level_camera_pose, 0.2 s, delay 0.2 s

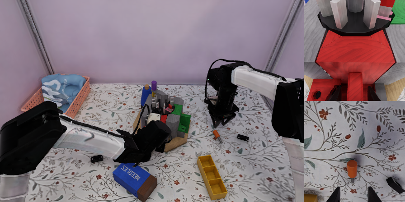R 273 610 565, 2 100 -4, 94 0 34, 36. L 13 596 505, 23 51 83, 96 1 -28, 36. Camera 679, 0 65 76, 100 0 0
R568653391502600496594500534036 L503649376523551583596501472036

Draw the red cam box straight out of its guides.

R568652391502600496594500534037 L504648377524551583596500472037
